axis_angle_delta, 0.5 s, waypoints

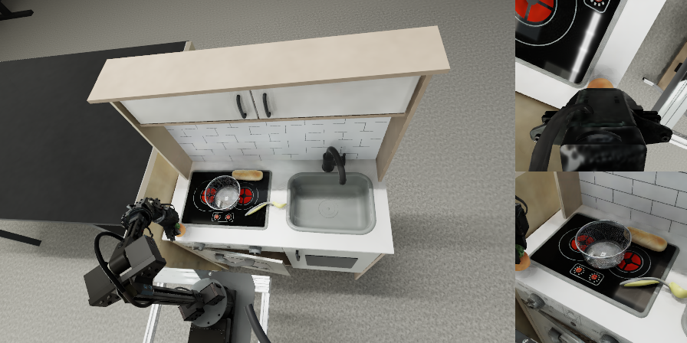R 186 142 58, -2 -1 -100, -91 -42 2, 32. Camera -10 -252 766, 45 20 -87, 7 -98 -19

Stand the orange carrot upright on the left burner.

position: 8.6 -2.1 1.4; rotation: 0.02 -0.07 -1.00 15.4; gripper: 1.9
